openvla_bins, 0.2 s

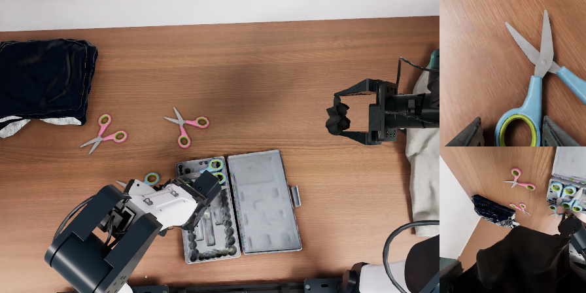R 234 -62 695, -73 -3 68, 0 100 4, 68. L -181 146 889, -62 3 79, 39 -85 34, 41. Camera 896, 0 -36 -93

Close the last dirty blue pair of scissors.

128 128 128 128 128 128 77 130 122 124 134 131 127 117
